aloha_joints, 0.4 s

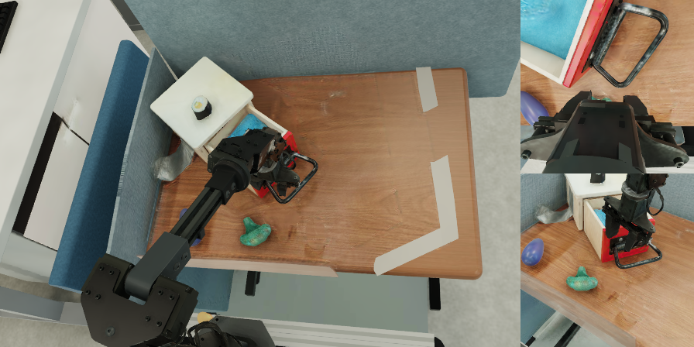R joints -12 5 23 9 59 -11, 286 -42 99, 1 19 -98, -9 -98 -19, 31. Camera 15 -248 765, 38 30 -87, 17 -95 -25
[-0.210, 0.083, 0.398, 0.158, 1.032, -0.190, 0.62]

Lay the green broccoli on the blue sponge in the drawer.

[-0.030, -0.024, 0.513, 0.083, 1.030, -0.324, 0.76]
